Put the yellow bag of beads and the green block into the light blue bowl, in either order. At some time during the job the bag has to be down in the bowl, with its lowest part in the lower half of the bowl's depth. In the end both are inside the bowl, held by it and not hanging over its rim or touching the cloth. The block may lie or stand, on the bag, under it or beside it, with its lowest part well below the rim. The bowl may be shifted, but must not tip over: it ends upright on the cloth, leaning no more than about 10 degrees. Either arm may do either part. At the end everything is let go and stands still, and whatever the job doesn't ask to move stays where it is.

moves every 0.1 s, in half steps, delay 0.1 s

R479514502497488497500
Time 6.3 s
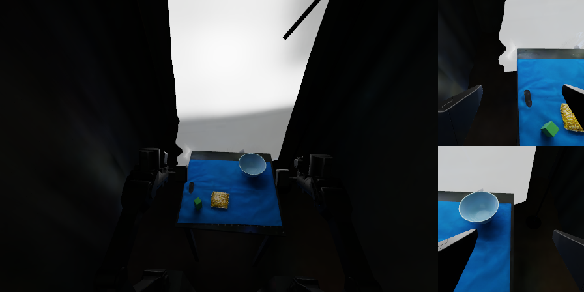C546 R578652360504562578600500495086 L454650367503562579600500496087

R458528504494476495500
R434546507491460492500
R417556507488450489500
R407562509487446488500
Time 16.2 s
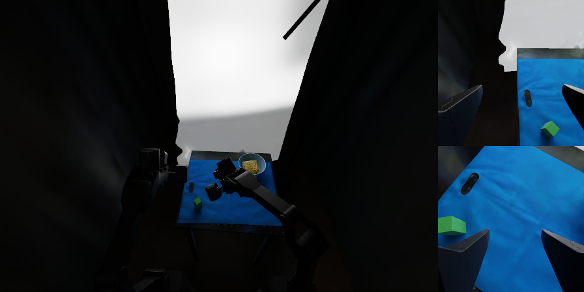C546 R506689367473584548587500549059 L454651367503562579600500496087

R400534432506480503500
R402546447506482503500
R430550479503488503500
R456548503
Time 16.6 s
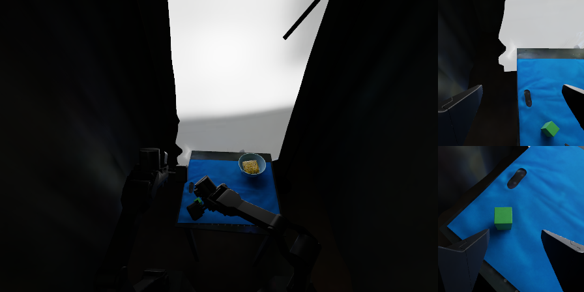C546 R486696354465581547580500560059 L454651367503562579600500496087

R485528510
R494510503
hold
hold
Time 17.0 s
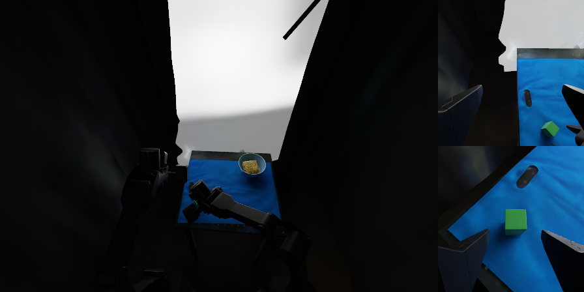C546 R482701355464581547579500561059 L454651367503562579600500496087

hold
R496510507
R491524516
R485536522
R481538523500498500500
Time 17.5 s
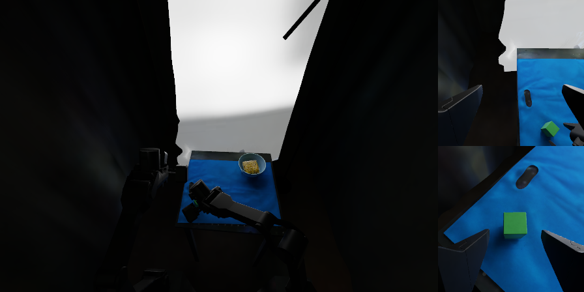C546 R481704357465581547580500560059 L454651367503562579600500496087

R485532519
R491522513
R496512507500500500495
R497504500500500500495
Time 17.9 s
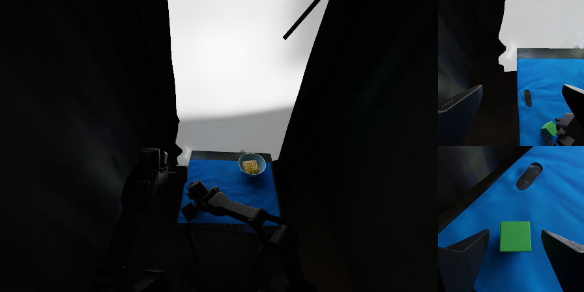C546 R479710360464581547579500561058 L454651367503562579600500496087

R499502499500500500490
R500502500500500500490
R501500499500500500495
R501502499500500500490
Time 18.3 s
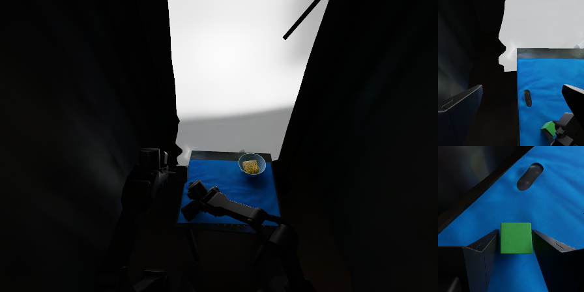C546 R478710361464581547579500561040 L454651367503562579600500496087

R501502499500500500490
R500500500500500500490
R500500500500500500490
R500498500500500500490
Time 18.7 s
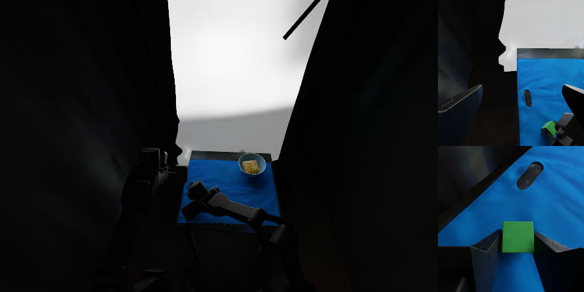C546 R479710360464581547579500561028 L454651367503562579600500496087

R500500500500500500490
R500498500500500500495
R500498500500500500495
R499500501500500500495
